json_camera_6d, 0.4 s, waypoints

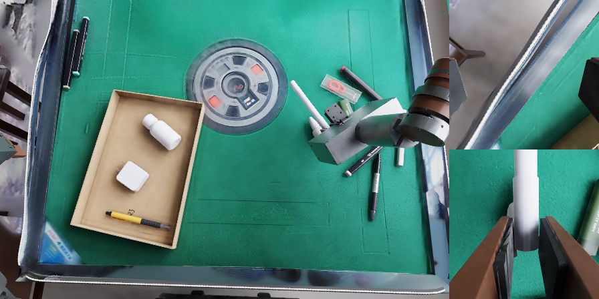R 219 -37 715, -10 -5 99, 84 -54 6, 15. L -442 30 693, 3 -3 100, 77 -64 -4, 72. Camera 758, -3 -24 -97
{"right": {"position": [0.219, -0.037, 0.715], "rotation": [-0.531, -0.842, -0.094, 0.841, -0.537, 0.064], "gripper": 0.015}, "left": {"position": [-0.442, 0.030, 0.693], "rotation": [-0.640, -0.768, -0.002, 0.768, -0.640, -0.041], "gripper": 0.072}}

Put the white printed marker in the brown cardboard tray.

{"right": {"position": [0.045, -0.012, 0.710], "rotation": [-0.798, -0.582, -0.156, 0.571, -0.813, 0.115], "gripper": 0.000}, "left": {"position": [-0.442, 0.031, 0.694], "rotation": [-0.640, -0.769, -0.003, 0.768, -0.639, -0.041], "gripper": 0.072}}
